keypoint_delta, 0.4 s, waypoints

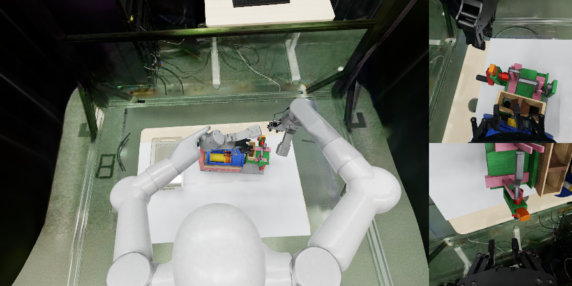R 248 1020 557, -18 95 25, -97 -20 9, 25. L 130 1035 495, 64 71 30, 25 18 -95, 21. Camera 1229, -2 90 43, 100 2 0

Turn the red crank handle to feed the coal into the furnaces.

R445536522519502492509507492 L476460490500498506502499498
